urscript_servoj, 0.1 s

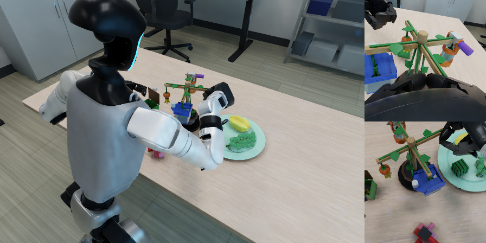R joints -54 -30 24 -8 -1 46 2, 360 -17 175, 3 90 -45, 98 6 19, 0, tips -31 84 128, -31 89 122, -59 42 53. L joints 9 39 20 -27 -42 29 -20, 199 163 174, 7 -98 17, 98 3 -22, 29, tips 25 65 119, 26 102 121, 54 44 49. Camera -220 -413 694, 55 48 -68, 66 -75 0
servoj([-0.9356, -0.5216, 0.4155, -0.1373, -0.0145, 0.8036, 0.0312]) # right
rq_move(255) # right
set_thumb([-0.031, 0.084, 0.128]) # right
set_index([-0.031, 0.089, 0.122]) # right
set_middle([-0.059, 0.042, 0.053]) # right
servoj([0.1538, 0.6873, 0.3525, -0.4660, -0.7281, 0.5060, -0.3416]) # left
rq_move(178) # left
set_thumb([0.025, 0.065, 0.119]) # left
set_index([0.026, 0.102, 0.121]) # left
set_middle([0.054, 0.044, 0.049]) # left

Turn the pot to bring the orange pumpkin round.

servoj([-0.9737, -0.5136, 0.4183, -0.0663, -0.0153, 0.7684, 0.0387]) # right
rq_move(162) # left
set_thumb([0.025, 0.066, 0.118]) # left
